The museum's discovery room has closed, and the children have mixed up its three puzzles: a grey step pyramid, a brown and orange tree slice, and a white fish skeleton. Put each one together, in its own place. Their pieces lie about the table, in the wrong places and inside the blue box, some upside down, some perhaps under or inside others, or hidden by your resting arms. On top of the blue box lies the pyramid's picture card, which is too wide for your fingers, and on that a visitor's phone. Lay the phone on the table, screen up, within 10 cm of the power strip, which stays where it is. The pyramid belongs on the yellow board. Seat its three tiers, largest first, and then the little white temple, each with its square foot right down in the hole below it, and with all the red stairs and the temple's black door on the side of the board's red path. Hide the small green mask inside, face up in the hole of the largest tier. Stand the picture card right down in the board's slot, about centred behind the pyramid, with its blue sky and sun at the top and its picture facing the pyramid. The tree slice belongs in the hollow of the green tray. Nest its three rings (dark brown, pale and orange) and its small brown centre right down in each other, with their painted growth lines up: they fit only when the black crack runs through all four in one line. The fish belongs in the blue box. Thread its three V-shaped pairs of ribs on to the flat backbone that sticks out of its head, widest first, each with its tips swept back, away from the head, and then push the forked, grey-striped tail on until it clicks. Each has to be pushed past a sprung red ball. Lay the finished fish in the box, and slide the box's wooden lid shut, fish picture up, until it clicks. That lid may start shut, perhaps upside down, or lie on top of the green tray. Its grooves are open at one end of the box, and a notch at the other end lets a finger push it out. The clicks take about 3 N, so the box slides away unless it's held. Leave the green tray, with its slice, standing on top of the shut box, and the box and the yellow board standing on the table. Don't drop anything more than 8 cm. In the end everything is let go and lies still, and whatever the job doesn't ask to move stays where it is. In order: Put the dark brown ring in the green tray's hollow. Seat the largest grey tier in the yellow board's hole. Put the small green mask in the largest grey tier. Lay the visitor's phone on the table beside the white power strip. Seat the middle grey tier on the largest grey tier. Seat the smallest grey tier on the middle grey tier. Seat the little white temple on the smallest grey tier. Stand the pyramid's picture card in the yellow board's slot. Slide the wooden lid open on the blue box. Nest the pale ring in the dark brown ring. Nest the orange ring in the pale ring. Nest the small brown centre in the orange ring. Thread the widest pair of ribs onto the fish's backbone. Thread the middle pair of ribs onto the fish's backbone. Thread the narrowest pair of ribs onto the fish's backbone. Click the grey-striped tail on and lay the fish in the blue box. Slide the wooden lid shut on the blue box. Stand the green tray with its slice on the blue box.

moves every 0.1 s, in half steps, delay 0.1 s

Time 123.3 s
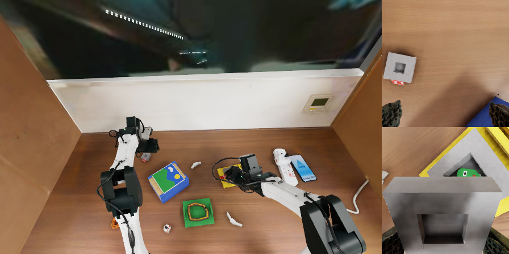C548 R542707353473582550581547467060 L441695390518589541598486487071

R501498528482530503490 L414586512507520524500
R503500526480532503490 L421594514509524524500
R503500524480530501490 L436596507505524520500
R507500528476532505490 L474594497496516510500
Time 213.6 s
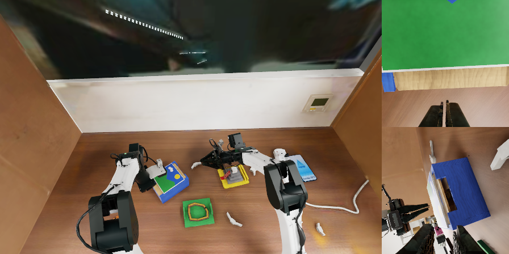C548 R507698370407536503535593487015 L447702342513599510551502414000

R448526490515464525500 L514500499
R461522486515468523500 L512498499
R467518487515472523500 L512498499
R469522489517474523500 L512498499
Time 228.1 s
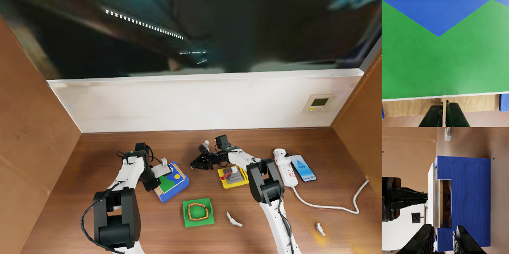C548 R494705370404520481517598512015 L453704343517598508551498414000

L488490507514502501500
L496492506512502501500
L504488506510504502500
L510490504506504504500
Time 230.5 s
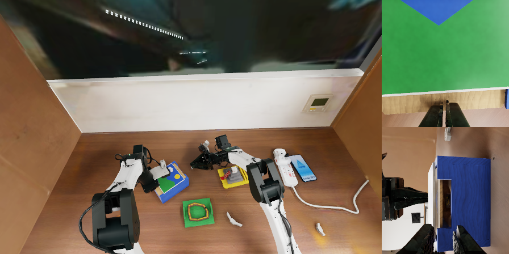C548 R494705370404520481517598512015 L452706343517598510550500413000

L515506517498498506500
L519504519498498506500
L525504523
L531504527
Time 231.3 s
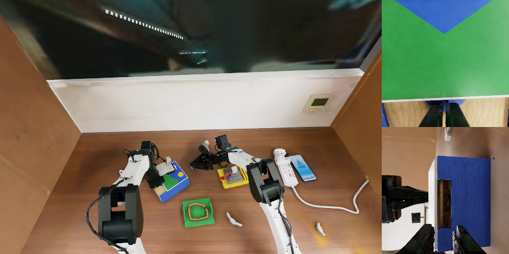C548 R494705370404520481518598512015 L457706347513599509550501413000

L527502519
L527502519
L529500521
L527500519
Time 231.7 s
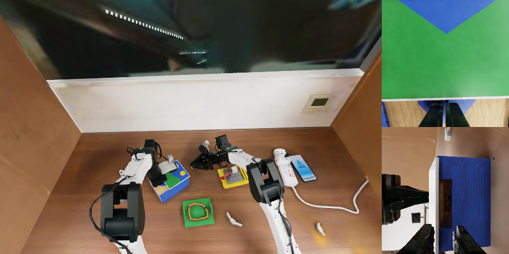C548 R494705370404520481518598512015 L459706349513599509551501414000

L527500517
L525500517
L525500515
L523500513
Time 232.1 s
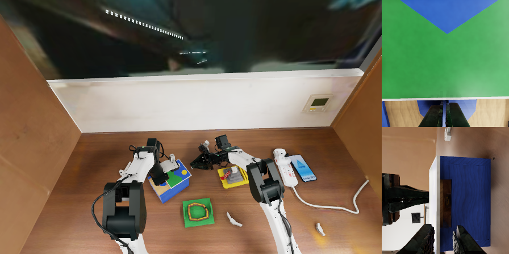C548 R494705370404520481518598512015 L460706350513599509551501414000

L519500511
L519500511
L517500511
L516500509
L516500509
L516500509
L516500509
L516500509
R500500500500500500525 L508494502502502500500
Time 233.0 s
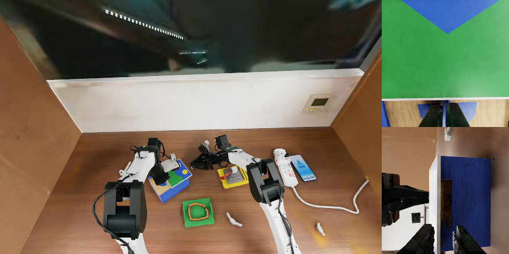C548 R494705370404520481518598512015 L461706351513599509551501414000

R500500500500500500525 L500490494
R500500500500500500512 L485478483
L471468471
R492500496498500502500 L458460464
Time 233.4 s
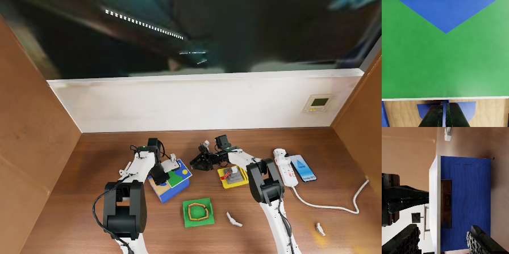C548 R494705370404520481518598512039 L461706350514599508550501413000

R486498493496502504500 L450450464
R481496487490504504500 L465454486508500504500
R477488477482502505500 L484460501508500502500
R471478477480502505500 L494472504506500502500
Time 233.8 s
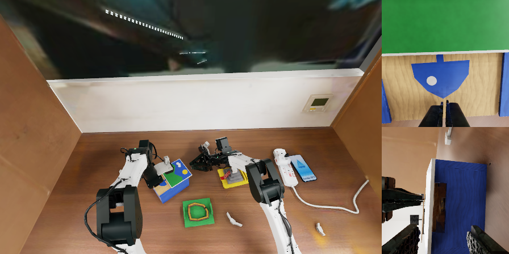C548 R493708370403517483515598515039 L455703345514599507550499414000

R471474479480502505500 L494472506506498502500
R473506479474502501500 L494472508508498502500
R475534479470500497500 L494472508508498502500
R481540483472500495500 L494472508508498502500
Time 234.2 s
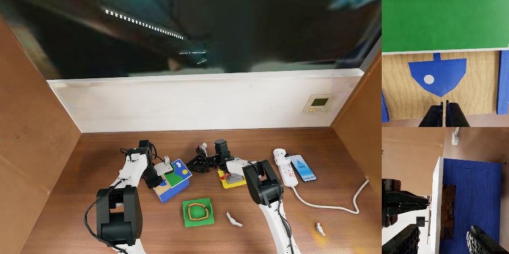C548 R489706368402512484511599512039 L455703345514599506550498413000

R479540485476500497500 L494472510508498502500
R477544485480500499500 L495474512508498502500
R477548485478500497500 L496478510508498502500
R479550485476500495500 L496488506
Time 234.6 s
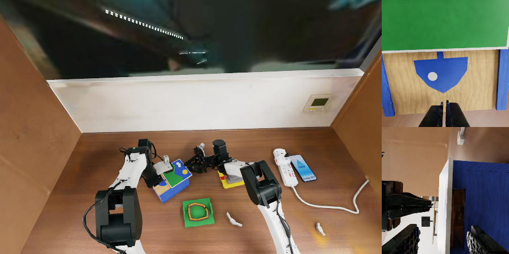C548 R486705367402510483508599509039 L455700345514599508550500414000

R485536489482502497500 L498496502
R490522492488502497500
R494518496490502496500
R494512496494502498500
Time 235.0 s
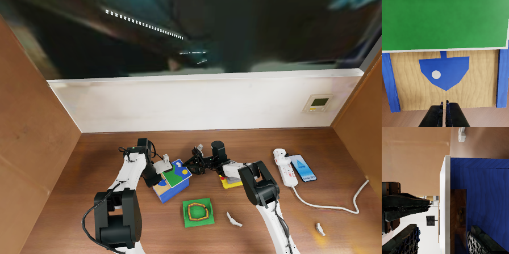C548 R484705366402508482508600505039 L455699346514599510550501414000

R492506498
R492500498
R492496498498502498500
R492490498502502500500
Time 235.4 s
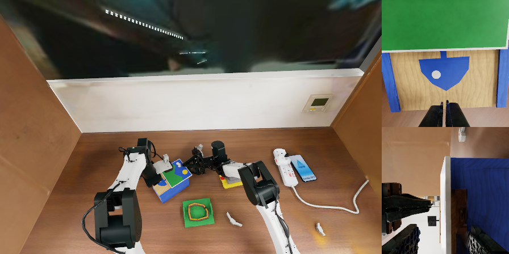C548 R484705366402508482507600503039 L455699346514599510550501414000

R492490498
R492490498
R492490498
R492490498
R492490500
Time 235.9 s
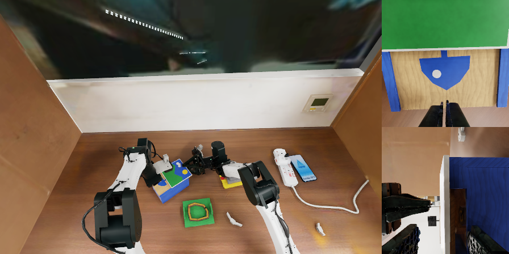C548 R484705366402508483508600503039 L454699346513599510551502414000

R496488502
R498490504
R500492502
hold
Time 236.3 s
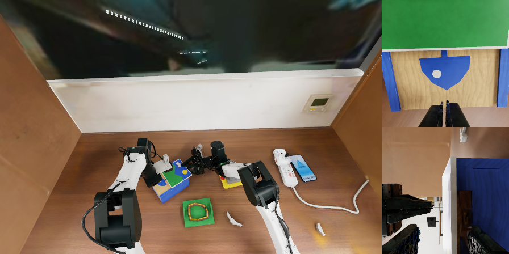C548 R483704366402508483508600504039 L454699346513599510551502414000

hold
hold
hold
R500502500500500500461
R500502500500500500461
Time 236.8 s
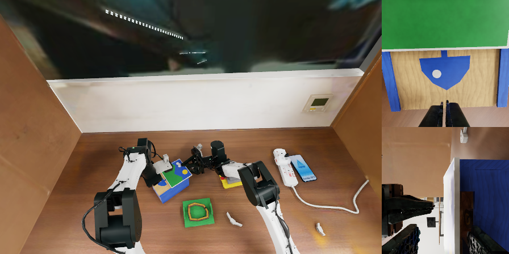C548 R483703366402508483508600504027 L454699346513599510551502414000

R500502500500500500486
hold
hold
hold
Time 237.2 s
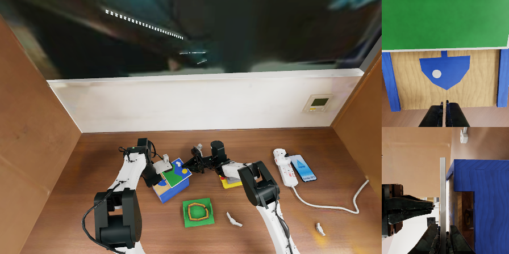C548 R483703366402508483508600504004 L454699346513599510551502414000

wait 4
R500474500502500502497 L503502514
R500446502506500504497 L503506528502500498500
R500432500506500502497 L490512539504498496500
R500424500508500502497 L479524533500494494500
R507418514514502505497 L469526531496492494500
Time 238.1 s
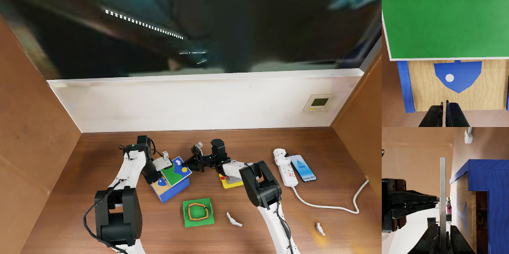C548 R483698366402508484508600504004 L453698350513598512552504414000

R513418525520504507497 L469524529494492492500
R513440525516504505497 L485520517494496492500
R523436519520506491497 L485522517496496492500
R539428518523510477497 L481522523496496490500
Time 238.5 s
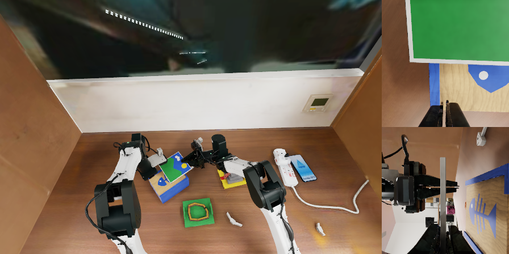C548 R483691366402509484509600505004 L448700355513598513556503417000

R553410522547512472497 L483522523498496492500
R557394529569510475497 L489522515496498492500
R561406531571508473497 L500512498496502494500
R563426529561508467497 L501504488498502496500
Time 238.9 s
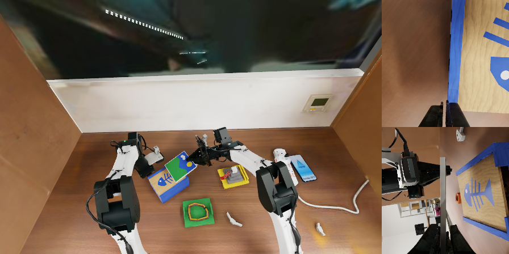C548 R491683364405530489530595504004 L444701358514598514559503419000

R565444527552508464497 L501504486
R567450525548510462497 L503506488
R569446525544510460497 L503506488
R571442523540510460497 L505506486
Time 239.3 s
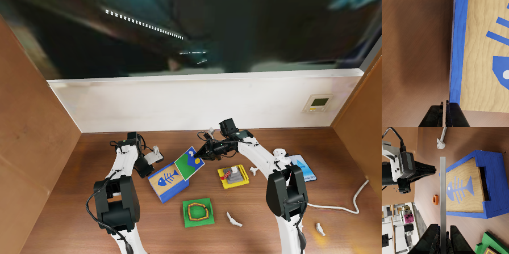C548 R501677364414551498550585518004 L444701358514598514560503420000

R573442525540510460497 L505506486
R575446523538512458497 L505506486
R579450520534512456497 L505506486
R579452518532514457497 L504502490
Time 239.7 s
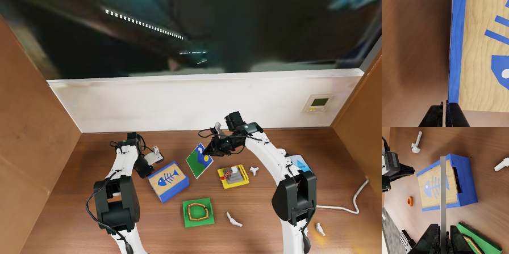C548 R511672364428569509568568526004 L444701358515598513559502419000

R581454520532514457497 L504500494
R585456520530514457497
R587458518530514455497
R589458518530516455497
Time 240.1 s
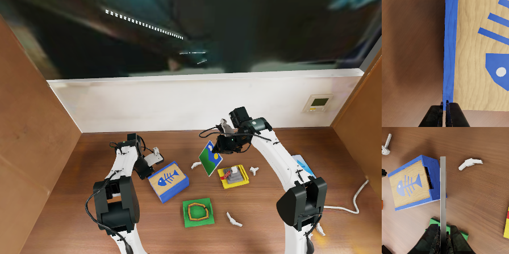C548 R521667364446582521583548529004 L444702357516598512559501419000

R591474512524514453497
R592486506520514451497
R593488510522516451497
R593488514524516451497
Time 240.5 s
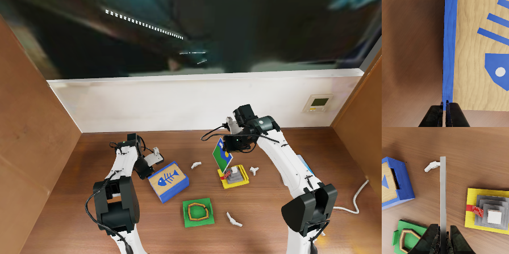C548 R533664364467589533593524528004 L444702357516598512558501419000

R599494512518514459497
R607500509515510467497
R600504507509508476497
R592522506505504484497
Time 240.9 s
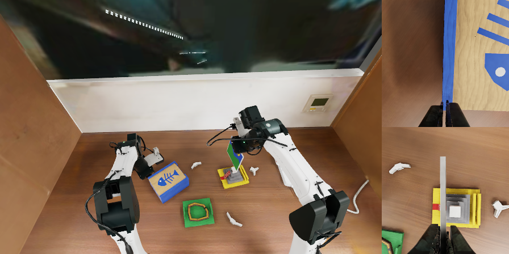C548 R546663365485589542597505524004 L444702357516598512558501419000

R578540502502500492497
R568548499498498498497
R550560500
R530564501
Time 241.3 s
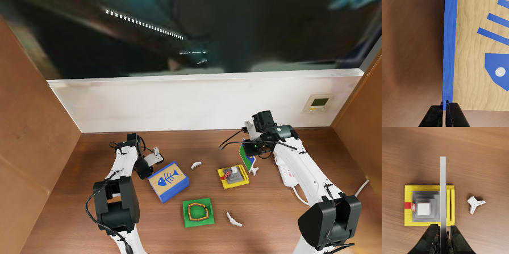C548 R559670365491589545598499522004 L444702357516598512558501419000

R518566497
R514552497
R510534498
R506518502
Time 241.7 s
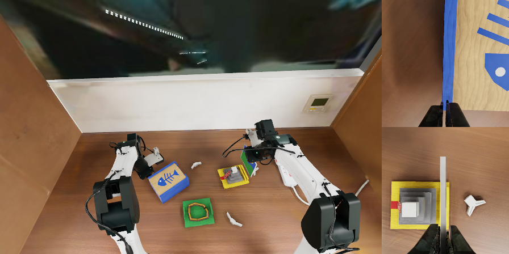C548 R561680365491589544597499523004 L444702357516598512558501419000

R502520502498500502497
R502522502
R500528500494502500497
R500528500494502500497
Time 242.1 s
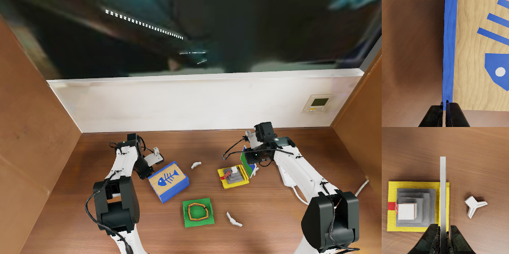C548 R561683365490589544597499523004 L444702357516598512558501419000

R500528502494502500497
R502532502492504498497
R502536502490504498497
R500540504490504498497
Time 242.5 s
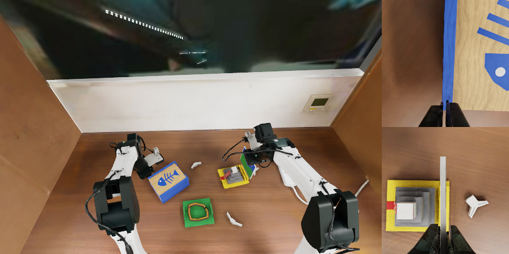C548 R561684365490590544597499523004 L444702357516598512558501419000

R498540504490504498497
R498538502490504498497
R500536502490502498497
R500534502492502498497
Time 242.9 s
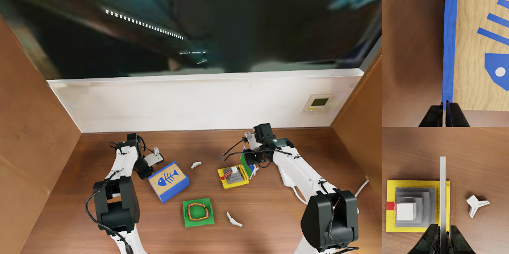C548 R561685365491590543597499523004 L444702357516598512558501419000

R500534502492502498497
R500534502490502498497
R500528502492502500497
R500516502
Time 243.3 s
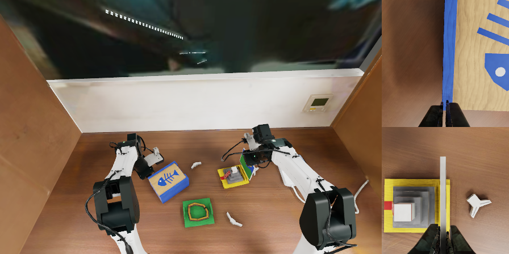C548 R561688365491591541597499522004 L444702357516598512558501419000

hold
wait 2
R500504502
R498508506
R498512506
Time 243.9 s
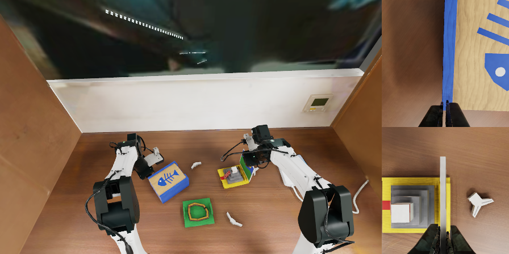C548 R561689366491591540598500522004 L444702357516598512558501419000

R498516504
R498516504
R498514502
R498510500
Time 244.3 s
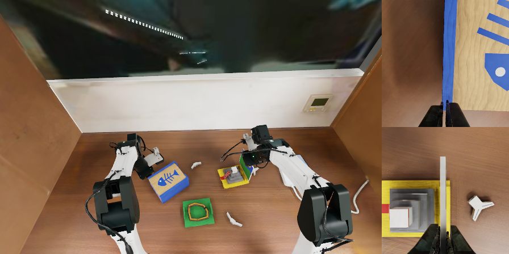C548 R561691367491591540598500522004 L444702357516598512558501419000

R500508498
R500506498
R500506498
R498506498
R498504498
R500504500
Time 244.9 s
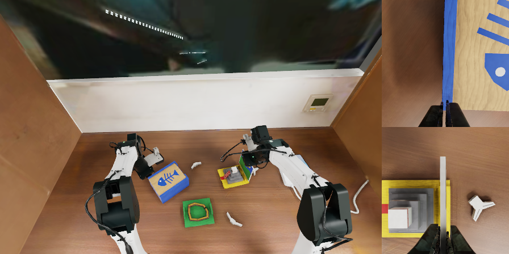C548 R561691367491591540598500522004 L444702357516598512558501419000

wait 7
R498498500
hold
R496502500
R498506498498500500497
R498512498
R498514498496500498497
R498510498
R498506500
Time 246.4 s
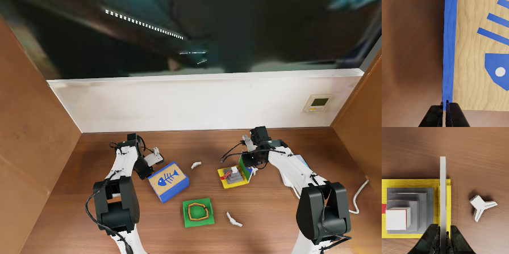C548 R561693367491592539598500522004 L444702357516598512558501419000

R498500500
hold
R498496500
R498496500
R498496500
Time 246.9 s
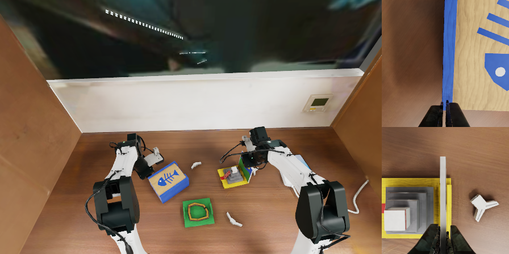C548 R561694367492592538598500522004 L444702357516598512558501419000

hold
hold
R500496500
R500496502
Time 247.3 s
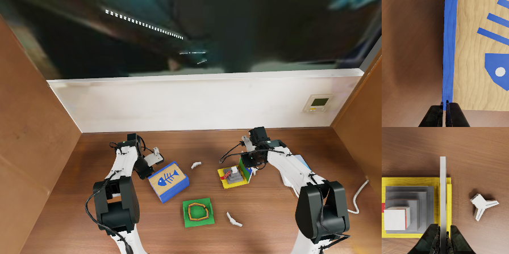C548 R561694366492592538598499522004 L444702357516598512558501419000

R500496502
R500496502
R500496502
R500496502
R500496502
R498496502
R498496502
R500496502
R500496502
R500496502
R500496502
R500496502
R500496502
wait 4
R500504500
R502510498502500500497
R502514498504500502497
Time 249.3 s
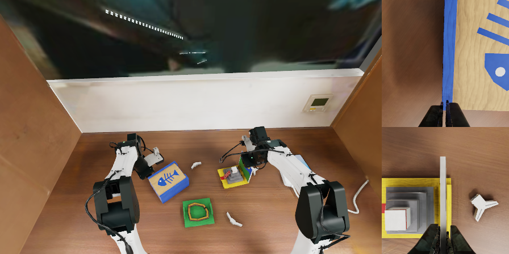C548 R561694367492592538598499522004 L444702356516598512558501419000

R502518496
R503522486
R505516486
R505514486
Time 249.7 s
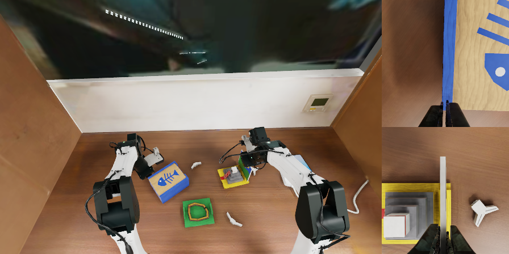C548 R560694368492591541598499522004 L444702356516598512558501419000

R505514486
R506508490
R504500494
R502498494
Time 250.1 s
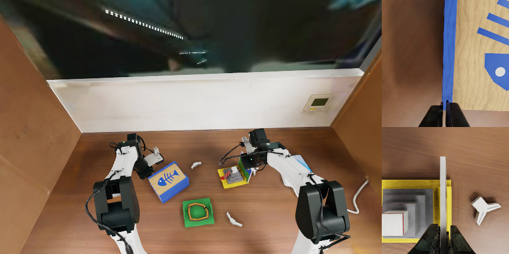C548 R561696367492591540598499522004 L444702356516598512558501419000

R500498496
hold
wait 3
R500498498500500500523
R500498498500500500523
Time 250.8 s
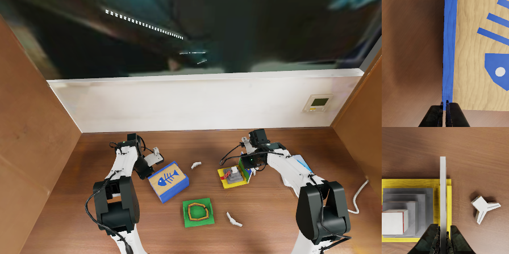C548 R561696367492591540598499522007 L444702356516598512558501419000

R500498500500500500515
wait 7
R500490506502500500500
R498478510
R500460502
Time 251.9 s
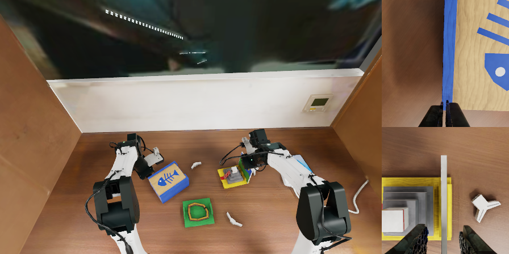C548 R561696366492592539598499522026 L444702356516598512558501419000

R502440500508500500500
R498428494510496500500
R494420492512492497500
R470424505520478495500
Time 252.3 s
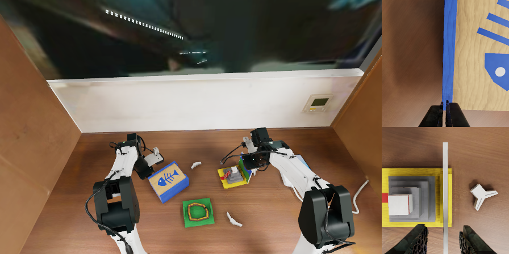C548 R561691362492593537598499522026 L444702356516598512558501419000

R447436516524464493500
R427474521520454489500
R423504526515452487500
R443514521510464490500
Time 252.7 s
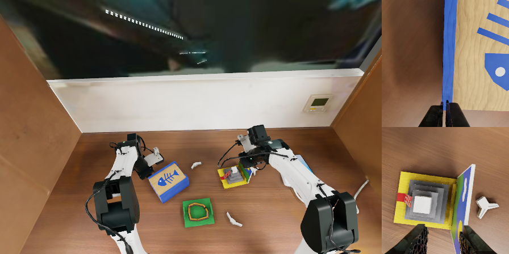C548 R554684363488589543593494537026 L444702356516598512558501419000

R443522517505464488474
R437530517507460486474
R419526520511452487493
R413522520513448487500
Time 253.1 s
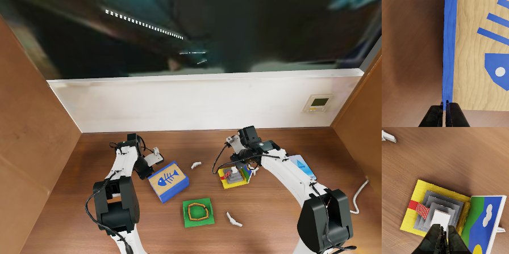C548 R544685364483587546583487554000 L444702356516598512558501419000

R415526518511448487500
R413526520511448487500
R411522522515448487500
R409520522517446487500
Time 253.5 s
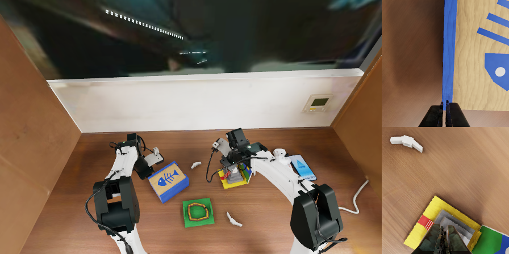C548 R531687366477585547566478572000 L444702356516598512558501419000

R411522520515446487500
R411526520515446487500
R411528520515446487500
R409528518515446487500
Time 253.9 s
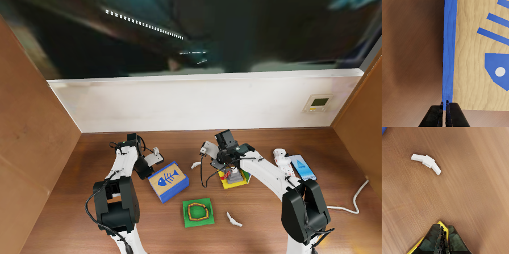C548 R519689368470583547544468584000 L444702356516598512558501419000

R409530518516446489500
R409530518516446489500
R411534516516444489500
R409536514516444489500
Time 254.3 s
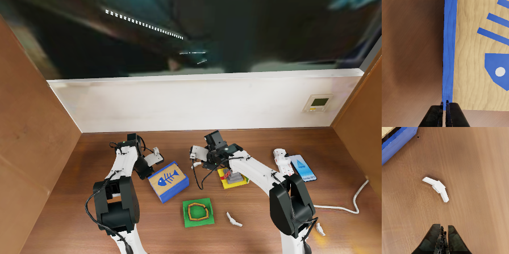C548 R506693370463581545519459589000 L444702356516598512558501419000

R410540512518444489500
R408542512518444489500
R412548510516444489500 L500508496
R414552508516444489500 L502518490496500500500
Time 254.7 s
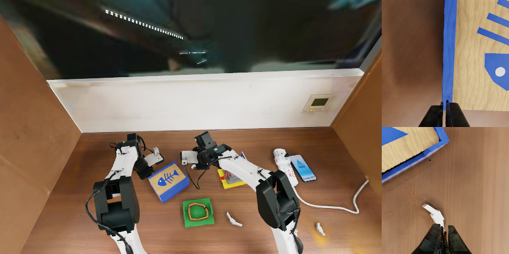C548 R494697372457580541493451587000 L444702356516598512558501419000

R422562502515444487500 L502520490
R430570497515444487500 L500516498
R450558496512458491500 L500510502
R469558489504474494500 L500510502
